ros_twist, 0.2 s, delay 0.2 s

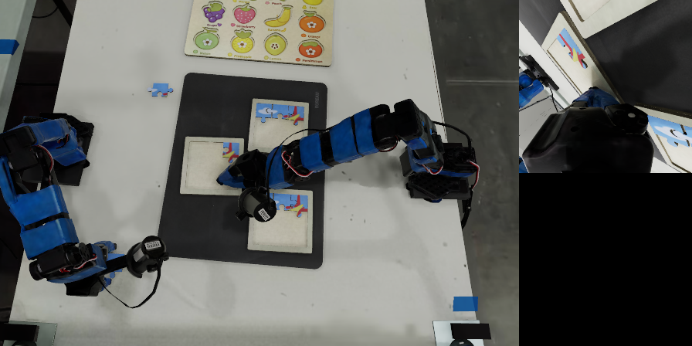R -52 27 9, -10 77 -63, -49 -59 -64, 0. L -221 207 39, 0 -2 -100, -100 -3 0, 47. Camera -266 -31 681, 33 1 -94, 7 -100 2

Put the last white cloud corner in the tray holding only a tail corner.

right_twist: {linear: {x: -0.003, y: -0.002, z: -0.002}, angular: {x: 0.00, y: 0.00, z: 0.00}}
right_gripper: {position: 0.000}
left_twist: {linear: {x: -0.001, y: 0.000, z: -0.001}, angular: {x: 0.00, y: 0.00, z: 0.00}}
left_gripper: {position: 0.046}
